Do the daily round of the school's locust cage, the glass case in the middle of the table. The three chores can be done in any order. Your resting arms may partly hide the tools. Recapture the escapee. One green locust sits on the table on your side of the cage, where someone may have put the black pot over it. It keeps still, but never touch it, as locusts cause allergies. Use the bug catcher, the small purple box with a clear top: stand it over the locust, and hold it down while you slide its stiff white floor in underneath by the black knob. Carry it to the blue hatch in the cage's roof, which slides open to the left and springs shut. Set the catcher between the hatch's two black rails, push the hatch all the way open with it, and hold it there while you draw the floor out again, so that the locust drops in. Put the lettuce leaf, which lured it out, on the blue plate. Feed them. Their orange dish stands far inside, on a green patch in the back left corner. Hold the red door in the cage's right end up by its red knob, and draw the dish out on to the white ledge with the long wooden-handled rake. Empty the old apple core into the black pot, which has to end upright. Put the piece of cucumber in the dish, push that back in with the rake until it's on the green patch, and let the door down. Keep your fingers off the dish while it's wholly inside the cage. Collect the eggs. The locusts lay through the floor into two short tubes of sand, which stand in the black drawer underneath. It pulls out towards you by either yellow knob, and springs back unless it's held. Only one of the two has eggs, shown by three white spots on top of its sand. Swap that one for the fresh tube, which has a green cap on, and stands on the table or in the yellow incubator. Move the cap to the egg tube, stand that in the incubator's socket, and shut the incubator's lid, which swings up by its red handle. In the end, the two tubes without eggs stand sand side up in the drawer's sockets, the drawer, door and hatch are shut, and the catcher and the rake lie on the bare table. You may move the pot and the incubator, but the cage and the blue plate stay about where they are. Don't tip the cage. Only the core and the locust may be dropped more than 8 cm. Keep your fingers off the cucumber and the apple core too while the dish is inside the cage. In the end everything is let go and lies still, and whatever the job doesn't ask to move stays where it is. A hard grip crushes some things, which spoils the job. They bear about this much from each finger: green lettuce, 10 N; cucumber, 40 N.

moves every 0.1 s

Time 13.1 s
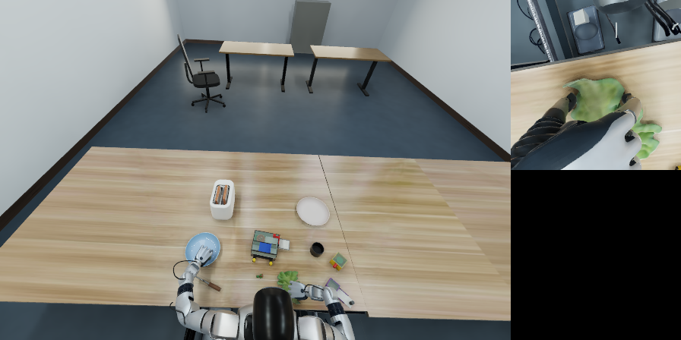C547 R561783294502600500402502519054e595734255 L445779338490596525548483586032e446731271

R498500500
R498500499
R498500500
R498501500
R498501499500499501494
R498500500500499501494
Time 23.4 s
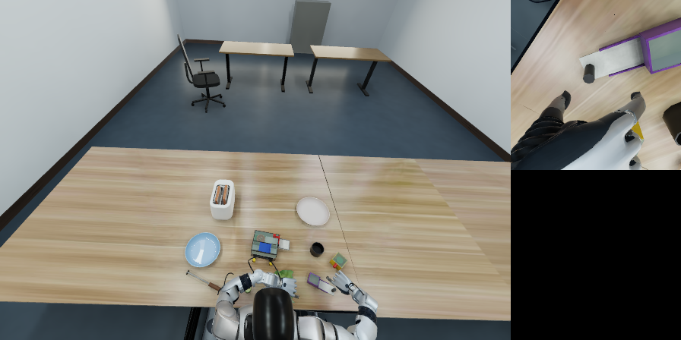C547 R614771306517597516431500572069e602718254 L552774296506600497598494483072e484744290

hold
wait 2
R490500503499496500500 L500511500502502504500
R480500507499492500500 L500521499503504507500
R468500509498487501500 L499525499502503506500
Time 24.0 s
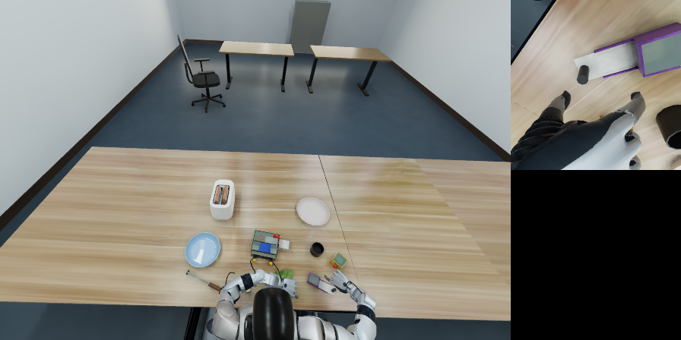C547 R611771308517597517427501568069e602718255 L553777296501600500598499480072e485744291

R464501509498486502500 L499522499501502503500
R472502505498489502500 L499514500
R475503504498491502500 L500508499
R477502504498491502500 L500504499
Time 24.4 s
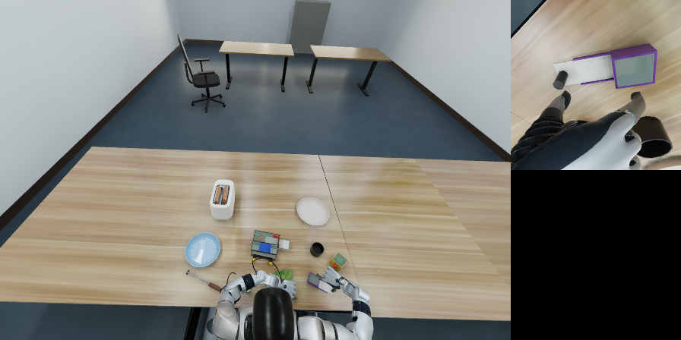C547 R602771311514598517419501559069e602719257 L552782296499600501598501479072e486744291

R476502504498491502500 L500503499
R481503501498493501500 L500503498
R485503501498494500500 L500502498
R486502502499495501500 L500501498
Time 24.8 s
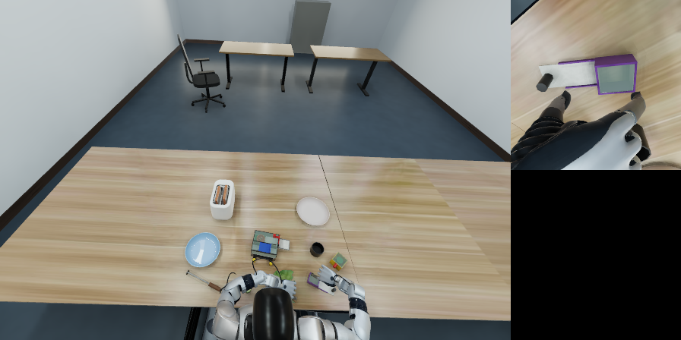C547 R596771312511598517415501552069e602720258 L552783296499600501598501479072e486744290

R487501502499495501500 L501501499
R489502501499495501500e500498504
R489502501499496500500e500497504 L500501499
R489502501499496501500
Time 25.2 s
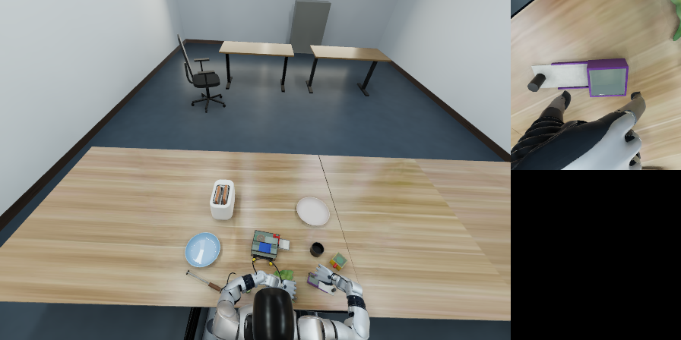C547 R593771313510598516412501548069e602720260 L552783296499600500598501479072e486744290

R489501502500497501500 L500500499
R494500501 L500500499500499500486
R495500500 L500500499500499500486
R496500500 L500500500500500500494
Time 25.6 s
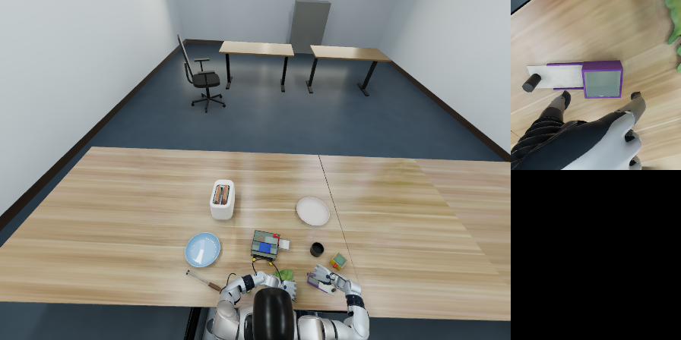C547 R592771313510598516412502547069e602720260 L553783296500600500598500480061e486744290

R497500501
R497500500
R497500500
R497500500 L500500501500500500494
L500500501500500500494
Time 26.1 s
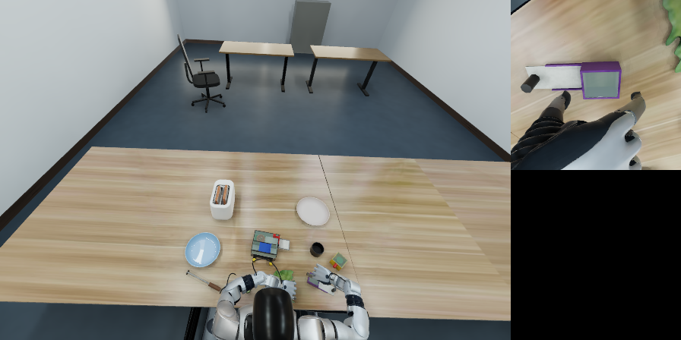C547 R591771313510598516411501546070e602720260 L552783296500600500598500480057e486744290

hold
hold
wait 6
R500508501 L500500499
R500514501500499501500 L500501499
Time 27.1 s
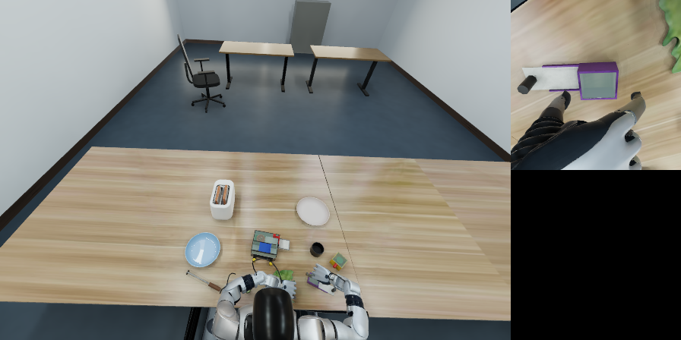C547 R590772314508598517411499546070e602721260 L552783296499600500598500480055e486744290

R502518500
R503513498
R502511499
R502510500
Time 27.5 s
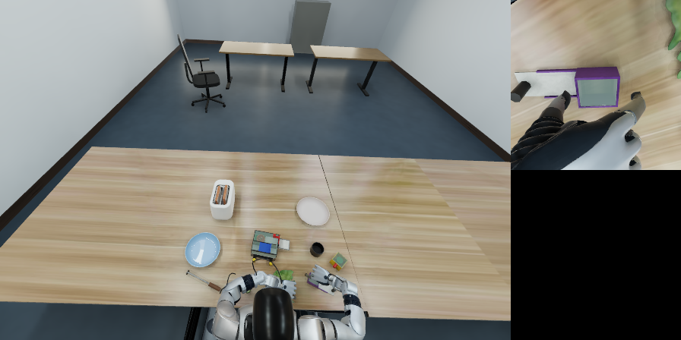C547 R590776314507598517411499546070e601723262 L552783296500600500598500480055e486744290

R502511499
R503510499e500498504
R502509499e501497504
R501508499
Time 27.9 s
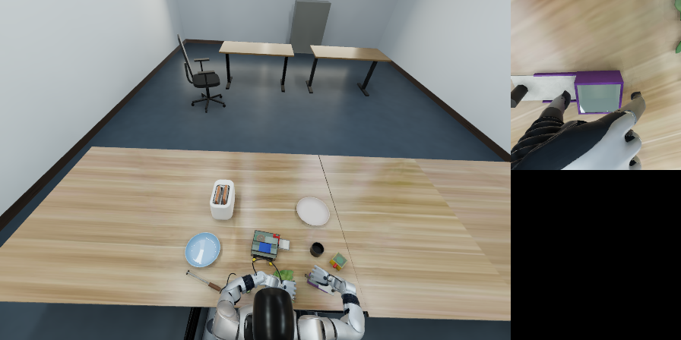C547 R590779314508598517411500545070e600723263 L552783296500600500598500480055e486744290

R500508499
R501505500
R501503500
R502502499500499499464
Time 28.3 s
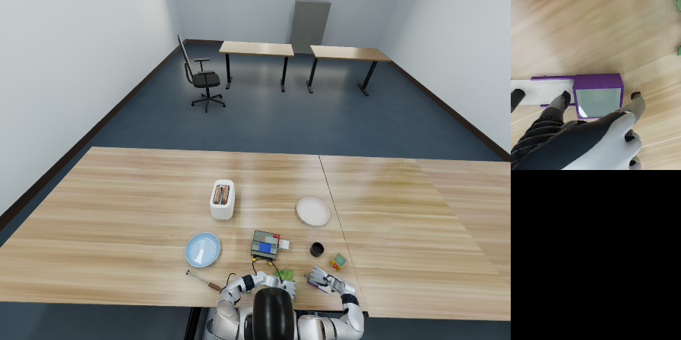C547 R590781314508598517411499546061e600724263 L552783296500600500598500480055e486744290

R501501499500499499464
R501501500500500499485
R501501500500500499487
R501501500500500499487
R501501500500500499487
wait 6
L500501500
hold
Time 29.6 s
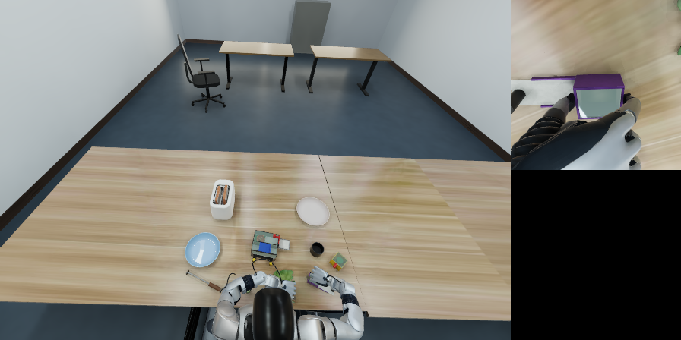C547 R590781314508598517411499546053e600724263 L552783296500600500598500480055e486744290

hold
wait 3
L500502500
L500503500
L500503500
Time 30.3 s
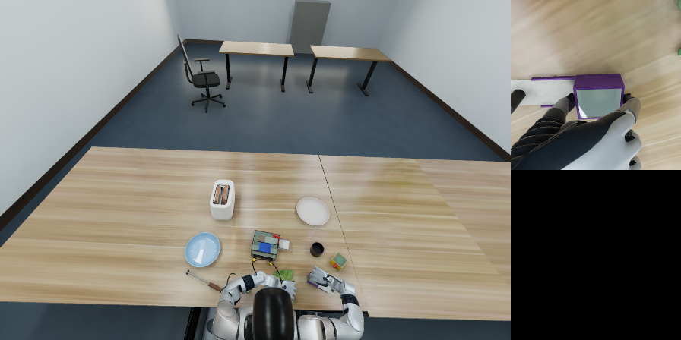C547 R590781314508598517411499546053e600724263 L552783296500600500598500480055e486744290

L500502500
L499502500
L499502500
L499502500
L499502500
L499502500
L499502500
L499502500500499500494
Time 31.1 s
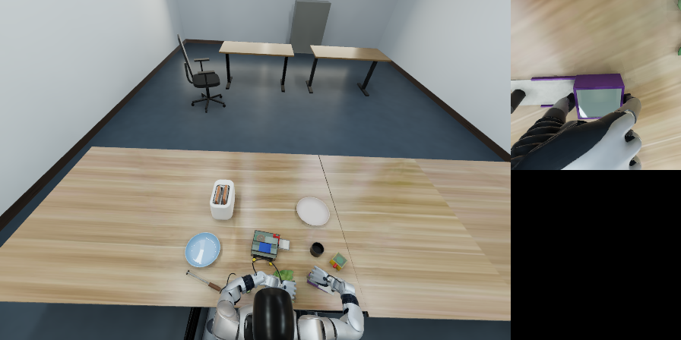C547 R590781314508598517411499546053e600724263 L553783296500600500598500479054e486744290

L499502500500499500494
L500502500
L499502500
L499502500
L499502500
L499502500
L499502500
L499502500
L499502500
L499502500
L499502500
L499502500
L499502500
L499502500500500501510
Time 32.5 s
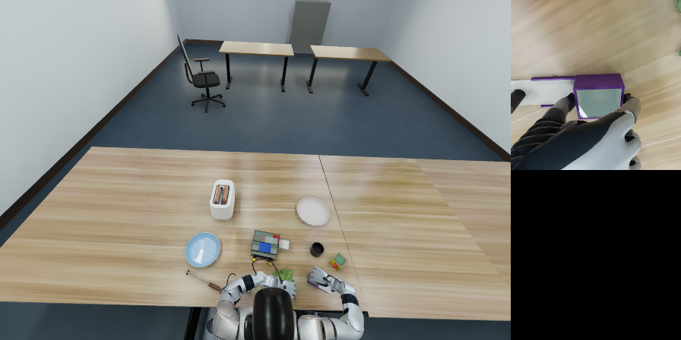C547 R590781314508598517411499546053e600724263 L553783296501600500598499480050e486744290

L499502500499500501510
hold
L499502500500500502496
L498502500
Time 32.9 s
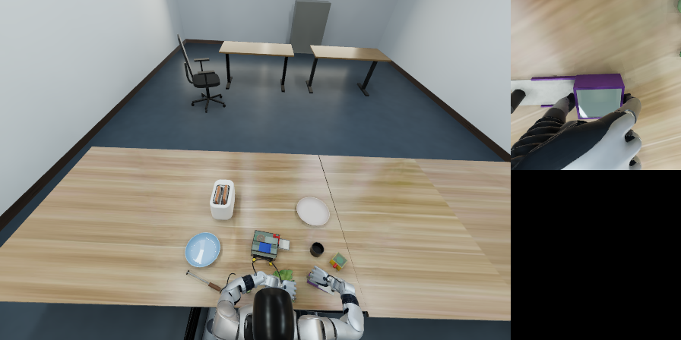C547 R590781314508598517411499546053e600724263 L553783296501600499598499480053e486744290

L498502500
L499502500
L498502500
L498502500
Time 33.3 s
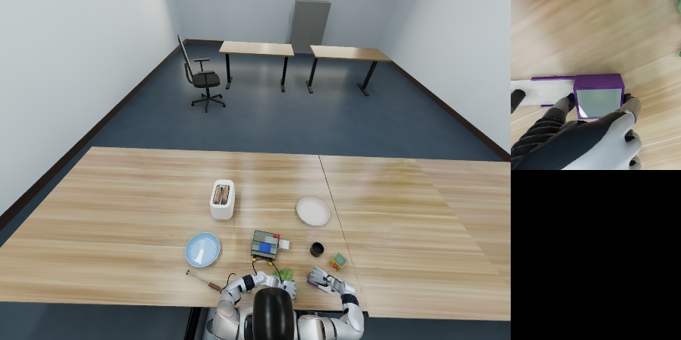C547 R590781314508598517411499546053e600724263 L553783296501600500598499480053e486744290

L498502500500500501495
L498502500500500501495
L499502500
L499502500
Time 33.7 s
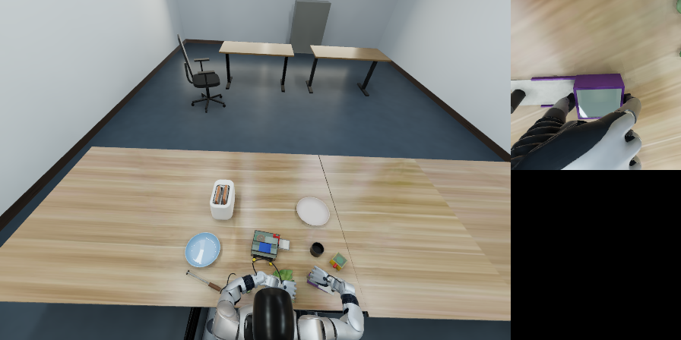C547 R590781314508598517411499546053e600724263 L553783295500600500598500480048e486744290

L499502500
L499502500
hold
L499502500
L499501500
L499502500
L499502500
L499502500
L499502500
hold
L499499500
L499496500
R500495499 L497488501
R500491499 L497479502
R497482499 L496471502
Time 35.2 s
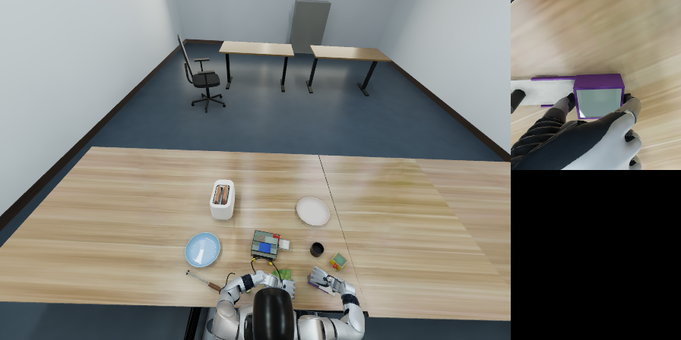C547 R591780313511598515411503546053e601722262 L551781296497600500598503481048e485744290

R493474502 L496466501
R490467505502499503490 L495464501
R489466505502499503490 L494464501
R491476503502499503490 L497474501
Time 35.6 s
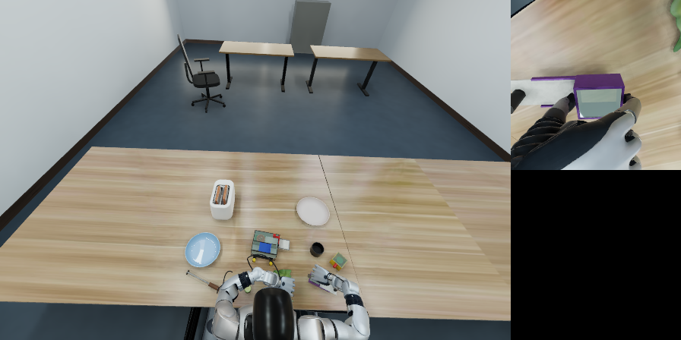C547 R590772313511598515411503545053e602718261 L548771297498600499598502481048e483743292

R493485504502500503490 L500485501
R496492504502500503490 L502492500
R498494504 L502494501
R498494504502500502490 L502494500
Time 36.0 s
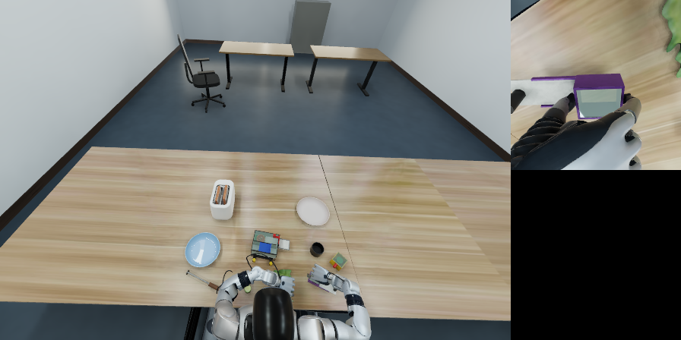C547 R589771313510598514411503545053e603717260 L548769297498600499598502480048e482742292

R498494504 L502495501
R498495503 L502496500
R499496502 L501498500
R499498501
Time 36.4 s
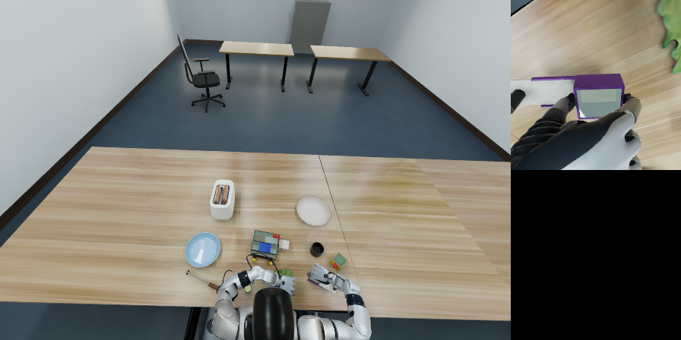C547 R588770313509598516411501546053e603717260 L548768297499600500598501480048e482742292

hold
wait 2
L503510500500498501515
L505520499500497501515
L505529500500496503523
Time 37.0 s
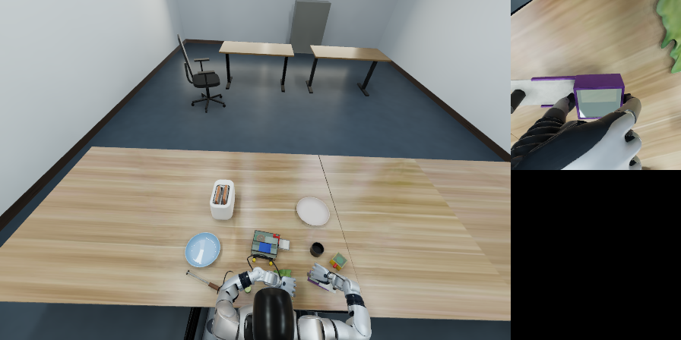C547 R588769313509598516411501545053e603717260 L550771296500600499598500481060e483743291

L503528500500496503518
L503524500501497503510
L501516500501498502500
L500514500
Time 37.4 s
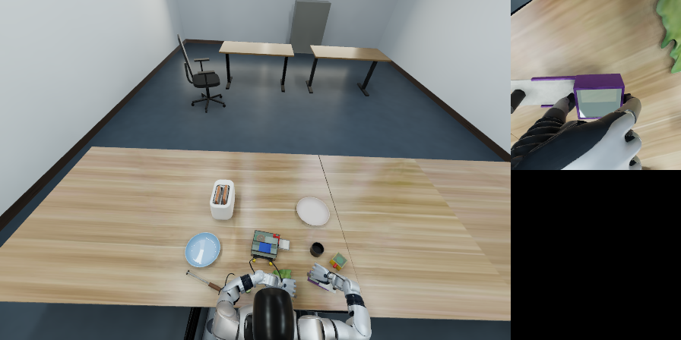C547 R588769313509598516411501545053e603717260 L551777297498600500599502484072e485744290

L499513499
L499514499
L499512498
L499512498
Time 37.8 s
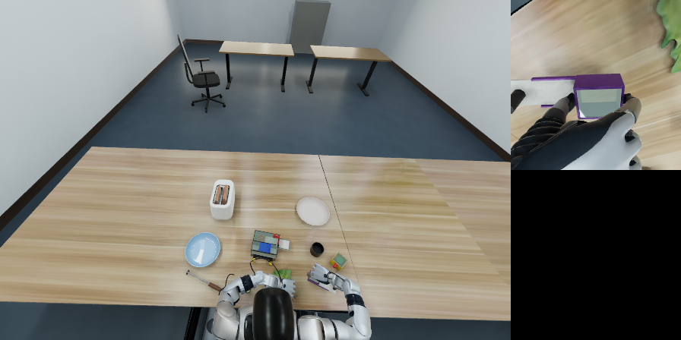C547 R588769313509598516411501545053e603717260 L551781297498600500599502484072e485745289

L499510498
L499509499
L499508499
L499507498
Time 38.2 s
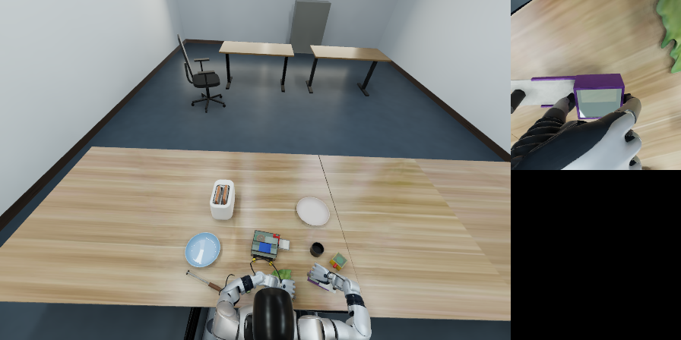C547 R588769313509598516411501545053e603717260 L551783297498600500599502484072e485745289

L499506498
L499504498499500501486
L499504498499500501486
L499503498499500501494
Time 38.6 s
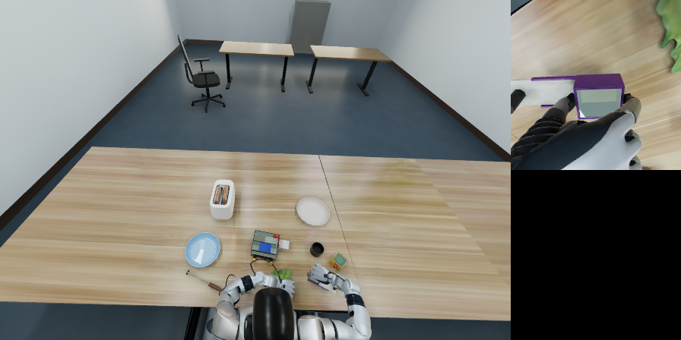C547 R588769313509598516411501545053e603717260 L551783297497600500599503485061e485745289

L500502498
L500502498
L500502498
hold
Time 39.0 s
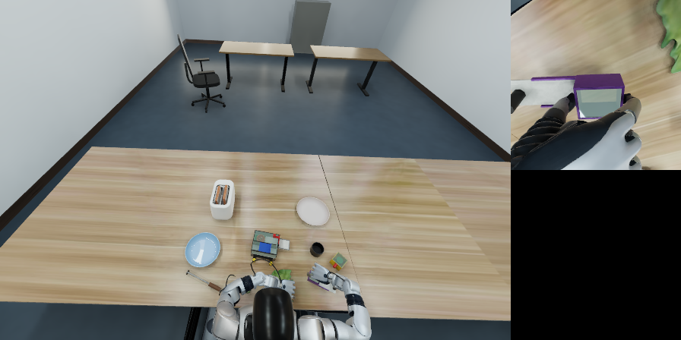C547 R588769313509598516411501545053e603717260 L551784296497600500599503485061e485745289

L499501500500500500494
L499501500500500500494
hold
hold
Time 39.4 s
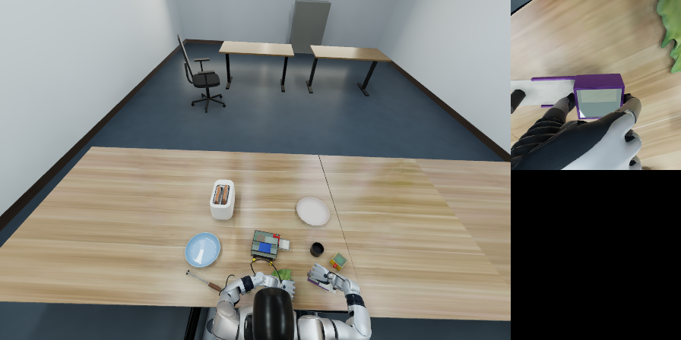C547 R588769313509598516411501545053e603717260 L551784296498600499599502484056e485745289

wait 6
L499501500501499502494
L500501500501499504494
L500501500501500503500
hold
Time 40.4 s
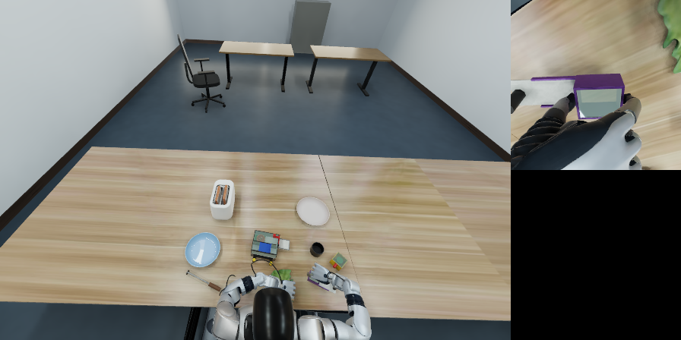C547 R588769313509598516411501545053e603717260 L551783296496600500599504485051e485745289

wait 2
L499498501
L499495501
L498487501
L498479501
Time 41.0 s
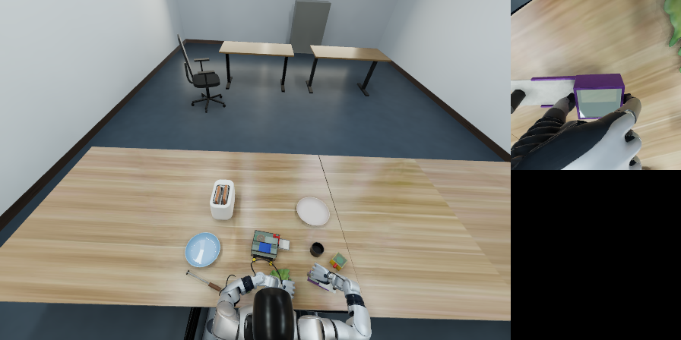C547 R588769313509598516411501545053e603717260 L550782296492600501599508485051e485745289

L500471500
L502465499
L501463499
L500463499
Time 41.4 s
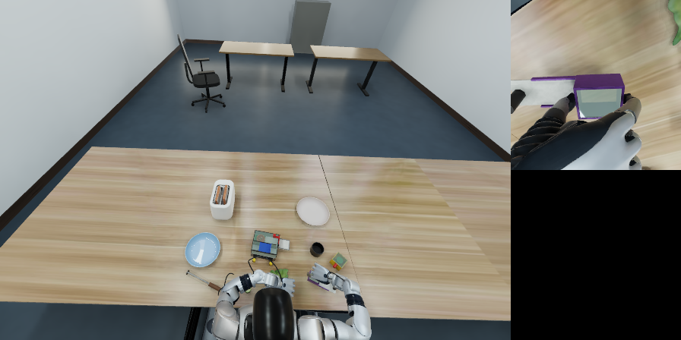C547 R588769313509598516411501545053e603717260 L548773296492600501599508485050e484744290

L501474500
L503484500
L503492500
L503494500
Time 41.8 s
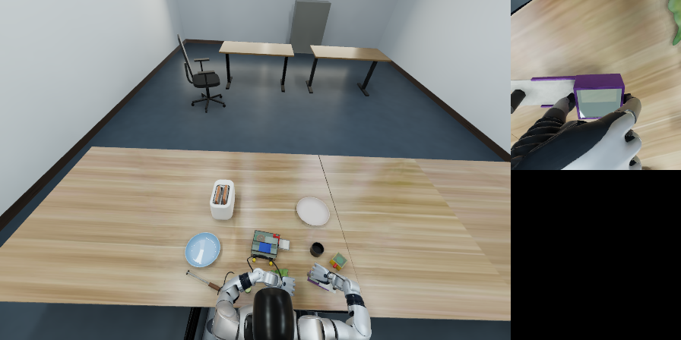C547 R588769313509598516411501545053e603717260 L548769296493600501599507485050e484744291

L503494500
L503496500
L502497499
L502498499
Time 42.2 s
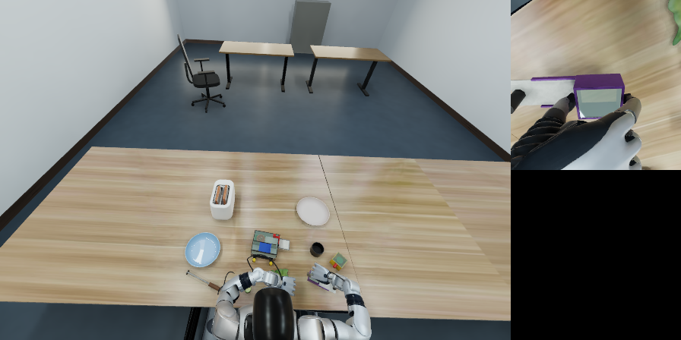C547 R588769313509598516411501545053e603717260 L548768296494600501599506485050e484743291

L501499500
L501500500
hold
hold
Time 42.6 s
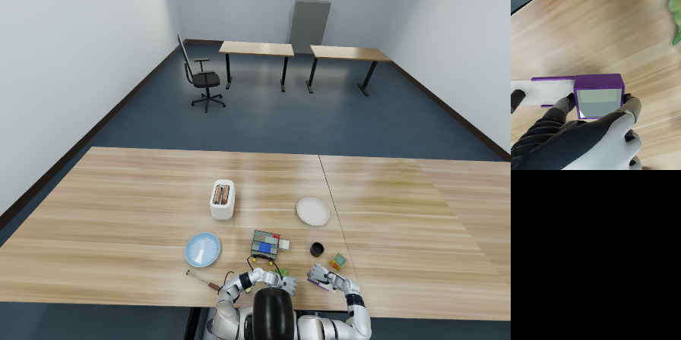C547 R588769313509598516411501545053e603717260 L549768296495600501599505484050e484743291

hold
L498510499500501501517
L496520498500502501517
L494528497500503501524
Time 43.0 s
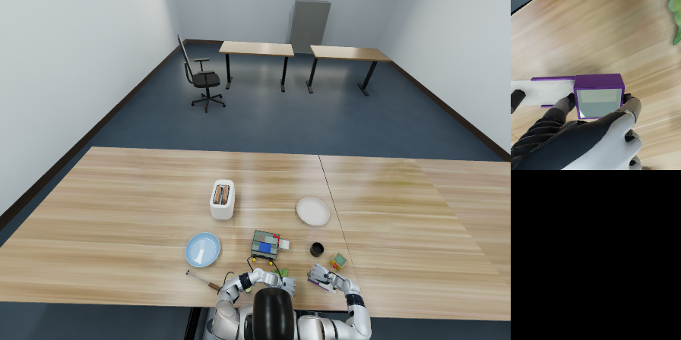C547 R588769313509598516411501545053e603717260 L549771296495600501598505483065e483744291

L494528497500503501519
L495522498500503501509
L496518498
L497516498
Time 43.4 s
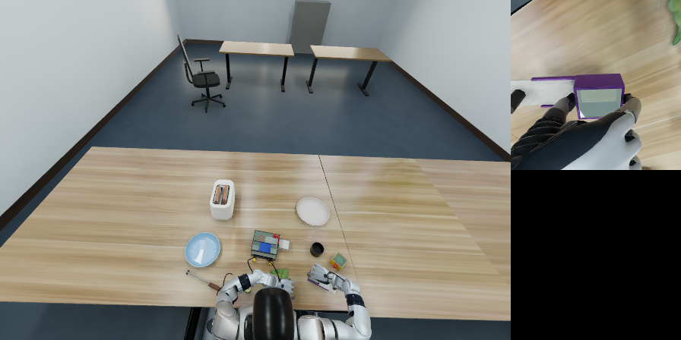C547 R588769313509598516411501545053e603717260 L547778296495600501598505481077e482744290

L498514498
L498513499
L499511498
L499510498
